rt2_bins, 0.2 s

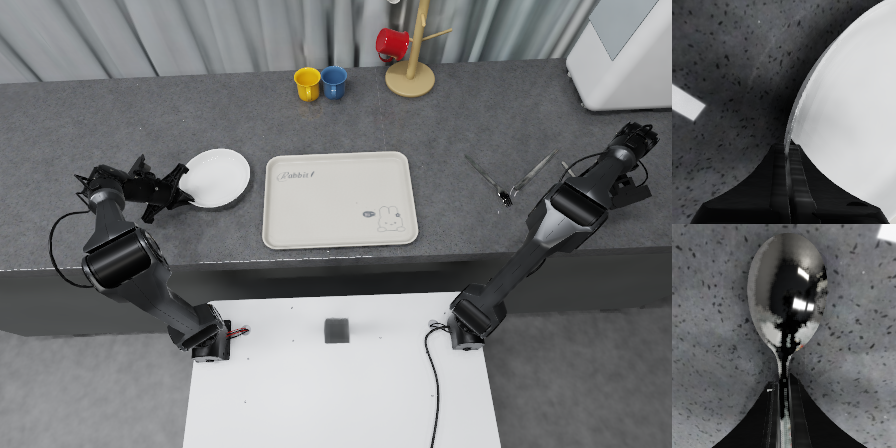R 289 -645 20, 6 -17 -98, -23 96 -18, 4. L 322 361 29, 32 -38 -87, 57 -66 49, 3. Camera -188 -5 840, 46 0 -89, -5 -100 -2

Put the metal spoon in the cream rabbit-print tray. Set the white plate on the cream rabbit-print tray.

0 128 128 138 124 124 128 255 128 127 139 128 128 128 255
